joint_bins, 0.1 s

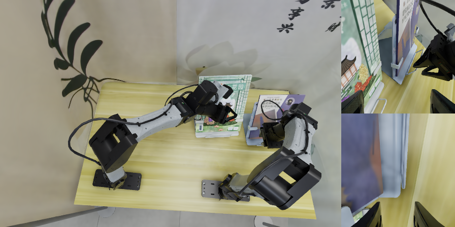R joints -35 87 60 -62 -2 47, 215 -376 81, 4 1 -100, -99 -14 -4, 33. L joints -48 103 73 -3 27 -26, 285 -198 185, 17 -86 -48, -66 -46 59, 64. Camera -34 13 863, 39 2 -92, 9 -100 2

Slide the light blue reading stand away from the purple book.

128 128 128 128 128 128 84 127 132 129 133 129 127 165
